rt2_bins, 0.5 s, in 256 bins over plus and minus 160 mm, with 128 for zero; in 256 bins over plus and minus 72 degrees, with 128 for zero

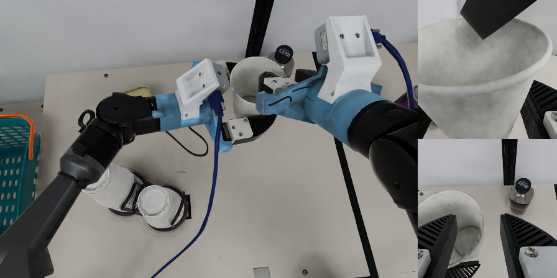R 385 -181 325, 72 17 -67, 8 -98 -17, 44. L 389 -152 259, 17 -96 -23, -98 -18 1, 74. Camera 166 -40 720, 32 -3 -95, -11 -99 -1

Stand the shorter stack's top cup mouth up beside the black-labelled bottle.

0 137 130 120 128 131 128 255 128 128 127 128 128 128 86
